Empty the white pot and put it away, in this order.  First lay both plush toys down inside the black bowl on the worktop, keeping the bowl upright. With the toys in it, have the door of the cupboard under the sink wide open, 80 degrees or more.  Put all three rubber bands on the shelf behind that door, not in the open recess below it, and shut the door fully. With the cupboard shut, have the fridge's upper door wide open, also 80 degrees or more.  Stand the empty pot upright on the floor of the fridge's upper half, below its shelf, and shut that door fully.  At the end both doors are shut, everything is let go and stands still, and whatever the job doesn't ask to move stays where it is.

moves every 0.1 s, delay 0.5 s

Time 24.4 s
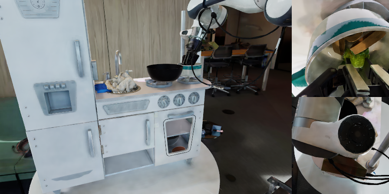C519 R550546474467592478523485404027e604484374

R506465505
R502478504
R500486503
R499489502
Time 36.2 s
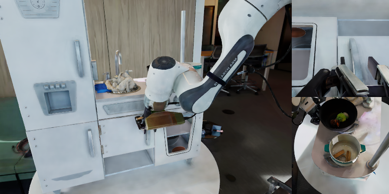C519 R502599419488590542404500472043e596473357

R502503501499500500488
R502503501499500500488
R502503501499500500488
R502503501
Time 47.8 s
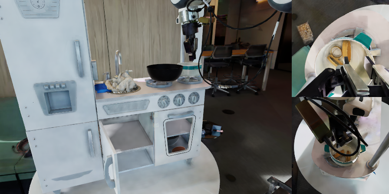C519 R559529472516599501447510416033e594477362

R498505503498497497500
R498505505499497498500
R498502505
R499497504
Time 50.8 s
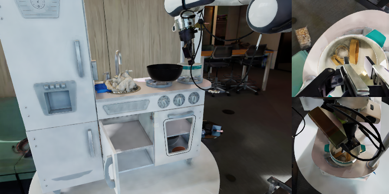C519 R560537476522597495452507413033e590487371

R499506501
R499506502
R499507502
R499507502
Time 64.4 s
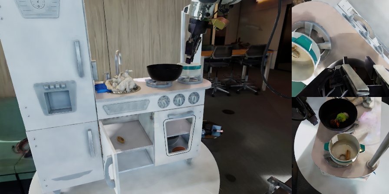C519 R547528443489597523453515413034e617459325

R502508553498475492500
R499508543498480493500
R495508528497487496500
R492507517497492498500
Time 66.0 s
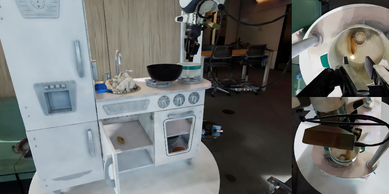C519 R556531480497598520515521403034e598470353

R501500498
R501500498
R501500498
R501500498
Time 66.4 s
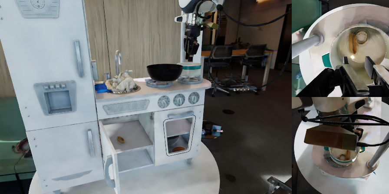C519 R556531481497598520515521403034e598470354

R501500498
R500507499500498500500
R500515501500497500500
R499524503500495500500
R498531507501494500500
R498532509502495501500
R498531510502496501500
R498525509502497501500
R497520508502498501500
R497515508503499501500
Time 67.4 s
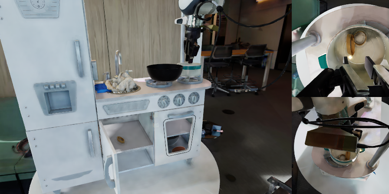C519 R556534480497598519518519403034e598470354

R497513507
R497512507
R498512506
R498512506
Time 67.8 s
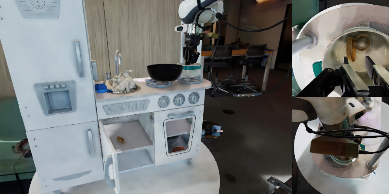C519 R556542481496598518521518404034e598471355

R498512506
R498510506
R498508506
R498505507502499500466
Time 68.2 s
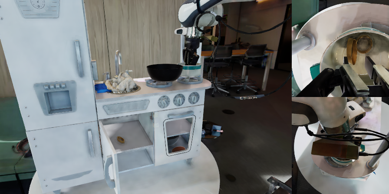C519 R556545481496598518522519404034e597471355

R497504507502499500466
R497503507502499500468
R498503507502499500478
R498503506502499500487
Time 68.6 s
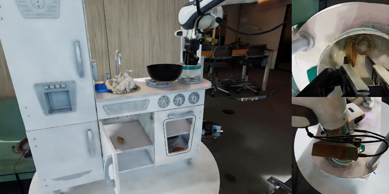C519 R556547481496598518522519404034e597471355

R499504505501500500494
R499496505501500500495
R499489504501500500495
R499476503
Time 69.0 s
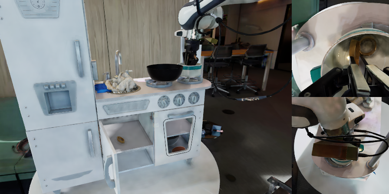C519 R556547481496598519522519404006e597471355

R500465501
R501454496
R503447492
R504450490
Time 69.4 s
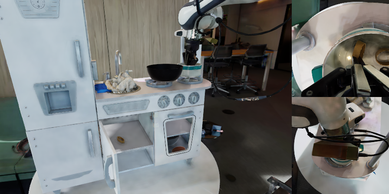C519 R556546481496598519522520405005e597471355

R505456490
R505472492
R505485494
R504493495
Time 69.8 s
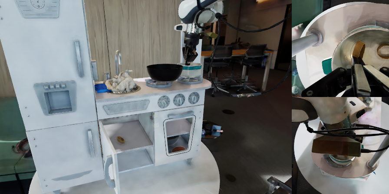C519 R555538483495598521522522405004e598471355

R504496495
R504496495
R505496496
R505496497
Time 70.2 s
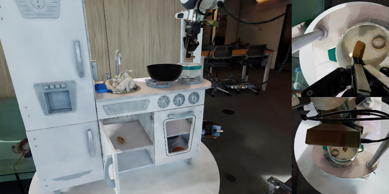C519 R555527481494598521522522405004e599470354

R504496498
R502497499
R501498499
hold
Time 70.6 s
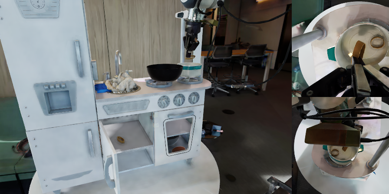C519 R555526480494598520522521405004e599470354

hold
hold
hold
R498500494500504501496
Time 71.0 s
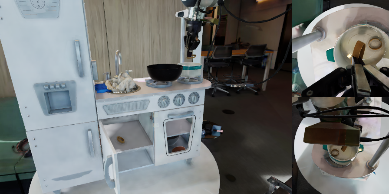C519 R556526480496598520523520405004e599470354

R497501490500508502496
R494501480500515503496
R491502470500521505496
R488502460501527506496
R485502454502531507496
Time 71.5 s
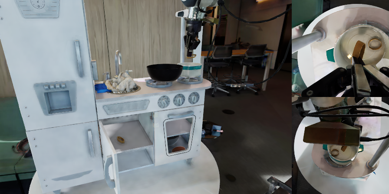C519 R556525480496598520522521405004e599470353

R484503451502534508496
R485505449502535509496
R486506449503535509496
R487506450503536509496
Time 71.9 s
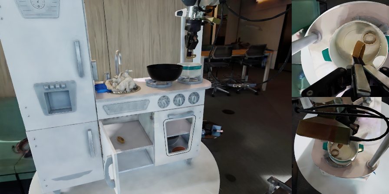C519 R554525476497598520505520402004e600468350

R487506450503536510496
R487506451503536510496
R487506452503535510496
R487506452503535510496
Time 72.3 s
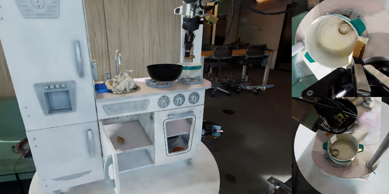C519 R549524463498598521470520407004e604464341

R486507452503535510496
R486508452503536510496
R483512452503535511496
R480516452504534511496
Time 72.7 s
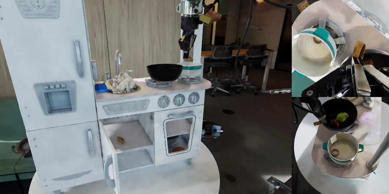C519 R544524449500597523436518425004e609461332

R475525453506531512496
R470532452508529512496
R465544458511520513496
R462553463513512512496
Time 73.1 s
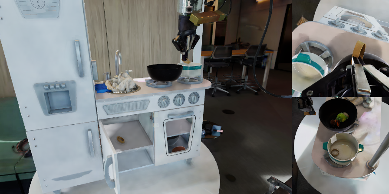C519 R539525433501597525409512460004e614459323

R462561474514501511496
R462566482515494509496
R462567489515488507496
R461569493515485506496
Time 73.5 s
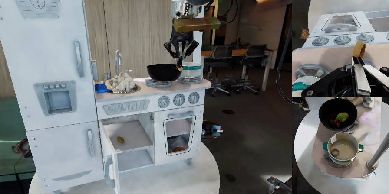C519 R531530421501595531401505487004e616459317

R464563495513486506496
R467557496510487505497
R469550497508488505497
R469545497507489505497
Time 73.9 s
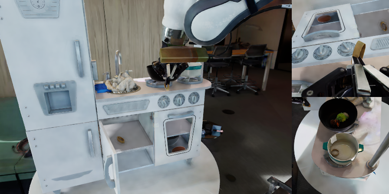C519 R517548413492587548401498488004e614459316

R469543497506489505497
R467543497506489504497
R464546499506489504497
R462550501506489504497
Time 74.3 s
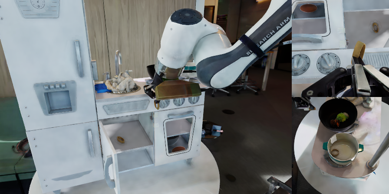C519 R508563412484579559403498475004e608459321

R460556508505490503497
R458560514505491502497
R457563523504493501497
R457565530502494501497
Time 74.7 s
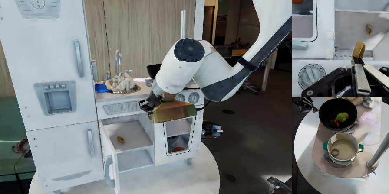C519 R502574411475571566406499465004e601462330

R461562535500496500497
R464560538
R471553536
R476548533
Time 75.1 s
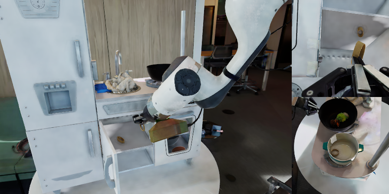C519 R491588415465563569411500455004e590469343

R482540527
R486535521498498498497
R491527512498498498532
R495521505498498498532
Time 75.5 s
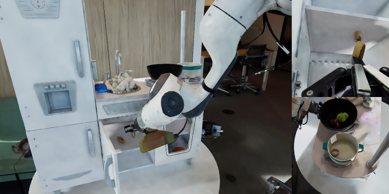C519 R482600424463561570412500453004e581478354

R498517500498497497530
R500514498498497497521
R502513497498497497513
R502514496498497497500
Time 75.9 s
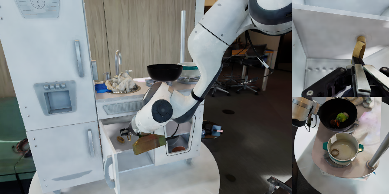C519 R477608433463561570411499454004e576487362

R502513496498497497500
R501510497499498497500
R499505498
R498501498
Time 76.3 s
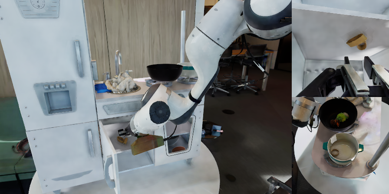C519 R476610435463561570411498454033e575490364

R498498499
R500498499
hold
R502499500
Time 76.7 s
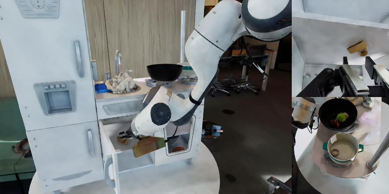C519 R477613434463563568412500452036e574491364

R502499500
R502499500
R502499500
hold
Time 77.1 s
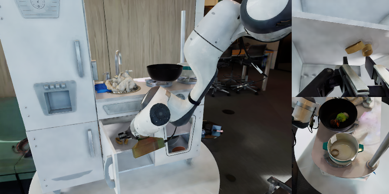C519 R476613434462563568413500451036e574491364

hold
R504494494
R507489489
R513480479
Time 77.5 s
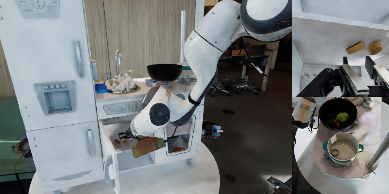C519 R476613434463563568412500452036e574491364

R518472471
R525461460
R531452453
R538445451499500499500
R544440452498500499500
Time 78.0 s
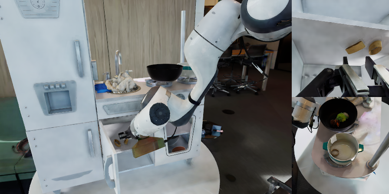C519 R476613433463563568412500452036e574490363

R548439462496500497500
R551439470495501495500
R550445482494501494500
R548452491494500494500
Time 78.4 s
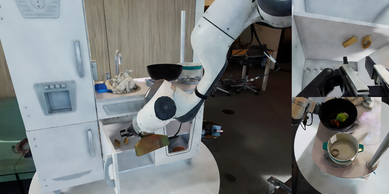C519 R481602422462565567413499451036e580480355

R544461496494500494500
R540468497494500494500
R536474497494500494500
R534477496495500493500
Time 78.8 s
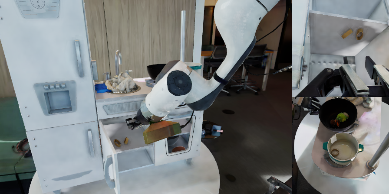C519 R488587413464569563413498452036e590469343

R534478496495499493500
R534478496494499493500
R536474495493499493500
R538472494492499492500
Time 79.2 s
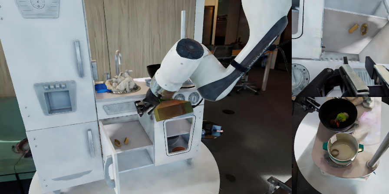C519 R497573412467575557412497452036e600462333

R543466493491499489500
R547461491489499488500
R550456493486499487500
R551452497484499487500
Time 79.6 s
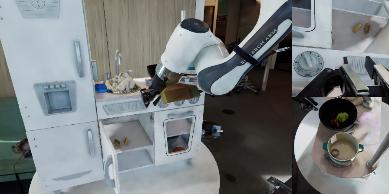C519 R503564414469580551412496452036e606460325

R550453506483498487500
R548457514482498486500
R545467526482497486500
R542475536482497486500
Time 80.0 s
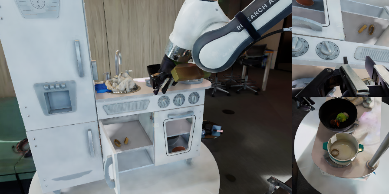C519 R515550415475587542412497453036e616459317

R537487548483497486500
R532496558484498486500
R528505565485498486500
R526509569485498486500
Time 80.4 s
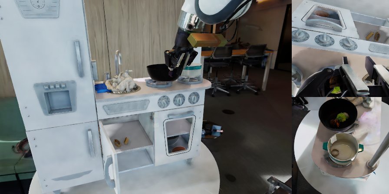C519 R529535419481594530412498452036e623459314

R525511571485498486500
R525511572485498486500
R523511569486498487500
R522510566487498488500
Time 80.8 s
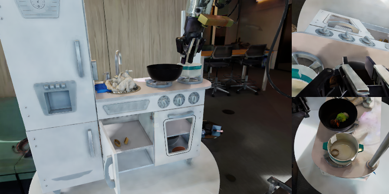C519 R542527432489598517414499450036e618459322

R518510556488498490500
R516509548489499491500
R512508536491500492500
R510507528492500493500
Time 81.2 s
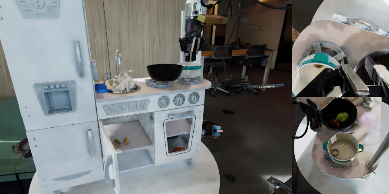C519 R551528452498600505415501448036e605463340

R507506517494501495500
R506506509495501496500
R507506503496501496500
R508505500496502497500
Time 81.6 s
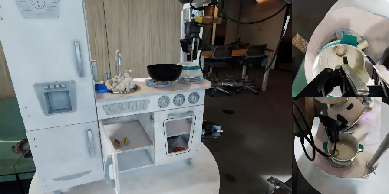C519 R557529467504600497416502445036e595474358

R508505498496502497500
R509506497496502497500
R508507499496502497500
R505506500498502498500
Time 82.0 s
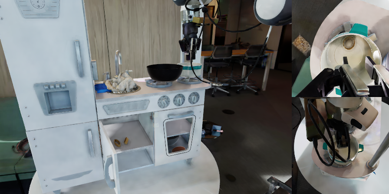C519 R557529473507600495417503444036e592482367

R502504500
hold
R499498498
R500497498
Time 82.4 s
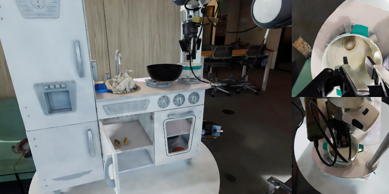C519 R558529473508599493417503444036e592483369

R501498498
R502499498
R502499498
R501499498
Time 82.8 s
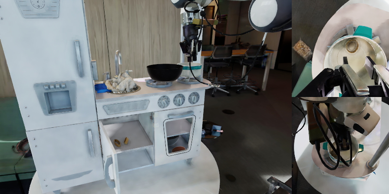C519 R559531473509599491417503444036e591485370

R501499498
R501499498
R501500498
R501500498
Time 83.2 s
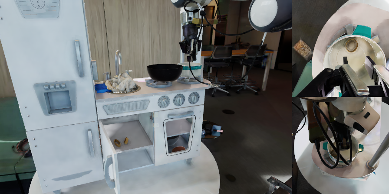C519 R559531473510599491417503445036e591485370

R500501498
R500501498
hold
hold
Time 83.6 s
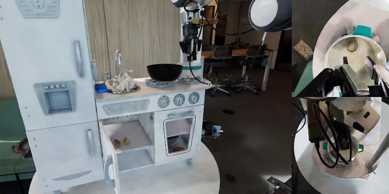C519 R559531474510599491416504445036e591485370

hold
hold
hold
R499500502
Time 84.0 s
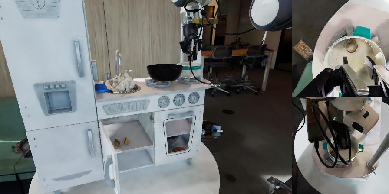C519 R559531473510599491416503445036e592484370

R500507501498499499500
R501513499495497498500
R503523498492496496500
R505531498489494495500
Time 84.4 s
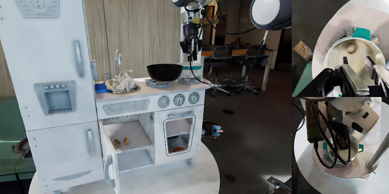C519 R559531472510599491416503445036e592484370

R506533501489493495500
R505531503491493495500
R504525506494494497500
R502519506496495498500
R501510505498496499500
R501503504499497500500
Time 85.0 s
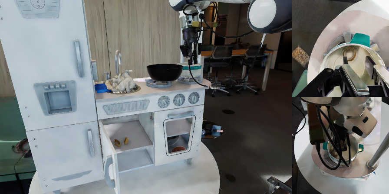C519 R560536470513598483417501444036e591486371

R501500504499497500500
R501500504499497500500
R501500504499497500500
R501500504499497500500
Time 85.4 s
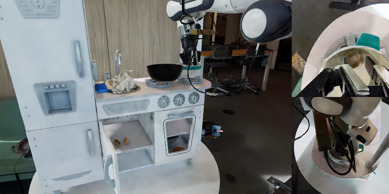C519 R560544470516596478419500442036e589491375

R501500504
R500501504
R499500504
R499499503
R499499501
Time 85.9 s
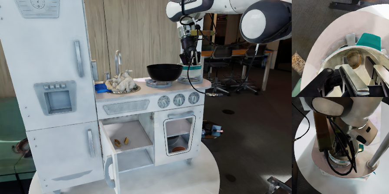C519 R561545470517596478419500441036e589492375

hold
hold
hold
hold
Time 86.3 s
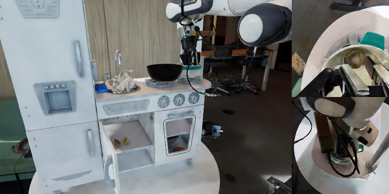C519 R561545471517596477420500439036e589494377

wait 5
R499502498
R499506498
R499507498
R498508499
R497508500
R497508500
R497508500
